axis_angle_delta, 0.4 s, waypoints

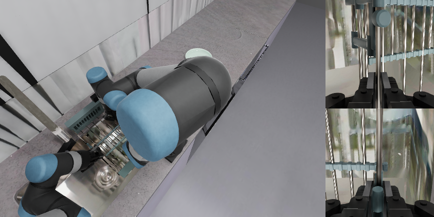R 265 -229 312, -13 0 -99, -2 -100 0, 9. L 192 -39 311, 5 -50 -87, -5 -87 49, 5. Camera -196 -4 1077, 35 -44 -83, -79 -62 0

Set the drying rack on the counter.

right position: 2.7 -0.7 0.7; rotation: -0.49 -0.87 -0.04 0.1; gripper: 0.0
left position: 2.6 -0.7 0.9; rotation: -0.14 0.99 -0.03 0.8; gripper: 0.0
